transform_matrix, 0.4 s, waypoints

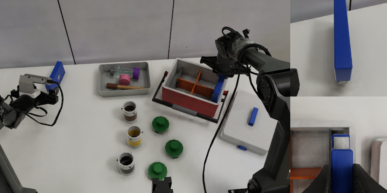R 427 -312 132, 27 -20 -94, -49 -87 4, 20. L 472 332 76, 83 -25 -50, -29 -96 0, 86. Camera -211 34 919, 58 -6 -81, -10 -99 0
right matrix: 0.825 -0.494 0.274 0.427 -0.453 -0.869 -0.201 -0.312 0.337 0.042 -0.941 0.132; gripper: 0.020
left matrix: 0.485 -0.286 0.827 0.472 -0.142 -0.958 -0.248 0.332 0.863 0.003 -0.505 0.076; gripper: 0.086

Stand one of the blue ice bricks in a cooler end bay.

right matrix: 0.828 -0.492 0.270 0.426 -0.452 -0.870 -0.198 -0.315 0.332 0.042 -0.942 0.114; gripper: 0.000
left matrix: 0.485 -0.287 0.826 0.472 -0.143 -0.958 -0.248 0.332 0.863 0.002 -0.506 0.076; gripper: 0.087
